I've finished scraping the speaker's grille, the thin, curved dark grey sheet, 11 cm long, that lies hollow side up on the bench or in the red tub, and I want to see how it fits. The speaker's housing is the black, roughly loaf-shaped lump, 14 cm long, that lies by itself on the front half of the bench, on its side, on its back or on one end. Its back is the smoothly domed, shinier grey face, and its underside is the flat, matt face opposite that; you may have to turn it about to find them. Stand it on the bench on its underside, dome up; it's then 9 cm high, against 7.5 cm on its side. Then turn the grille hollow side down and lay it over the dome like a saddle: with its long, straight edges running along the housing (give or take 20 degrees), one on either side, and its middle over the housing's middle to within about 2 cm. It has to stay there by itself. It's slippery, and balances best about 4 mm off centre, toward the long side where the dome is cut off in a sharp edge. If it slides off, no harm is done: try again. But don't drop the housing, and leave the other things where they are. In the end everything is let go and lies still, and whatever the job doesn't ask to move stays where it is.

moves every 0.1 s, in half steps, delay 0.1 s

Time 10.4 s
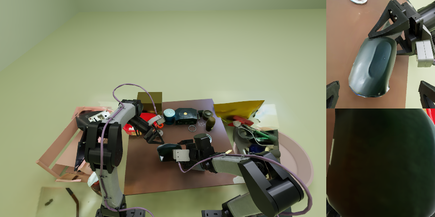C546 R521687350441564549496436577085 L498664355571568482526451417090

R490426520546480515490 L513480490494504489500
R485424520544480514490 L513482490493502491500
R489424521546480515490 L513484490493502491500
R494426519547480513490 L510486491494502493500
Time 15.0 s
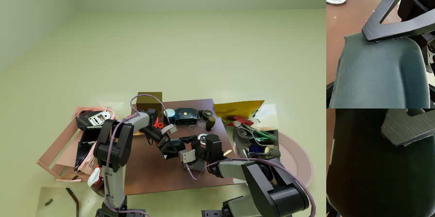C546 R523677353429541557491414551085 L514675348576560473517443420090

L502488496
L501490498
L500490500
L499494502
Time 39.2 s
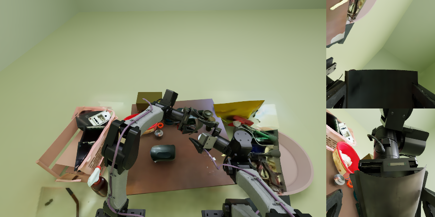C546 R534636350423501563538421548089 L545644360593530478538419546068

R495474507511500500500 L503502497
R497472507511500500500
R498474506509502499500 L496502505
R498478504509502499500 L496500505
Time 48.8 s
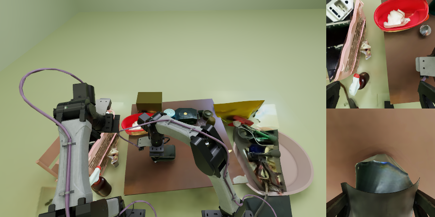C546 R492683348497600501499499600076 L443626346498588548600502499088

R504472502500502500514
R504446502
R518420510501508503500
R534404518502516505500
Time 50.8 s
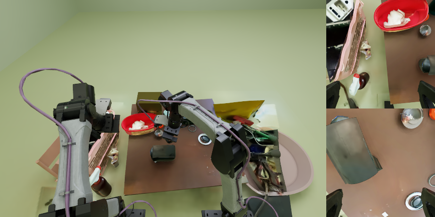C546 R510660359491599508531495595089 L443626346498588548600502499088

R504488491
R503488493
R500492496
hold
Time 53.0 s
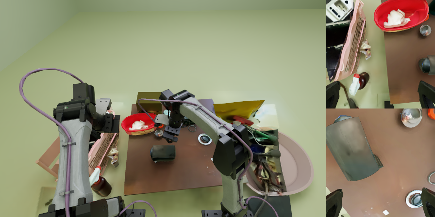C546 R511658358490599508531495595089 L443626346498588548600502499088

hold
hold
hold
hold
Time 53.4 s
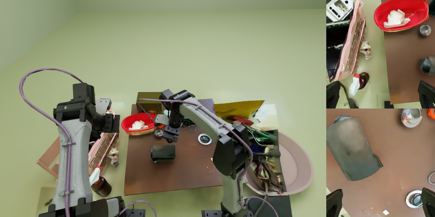C546 R511658358490599508531495595089 L443626346498588548600502499088

done
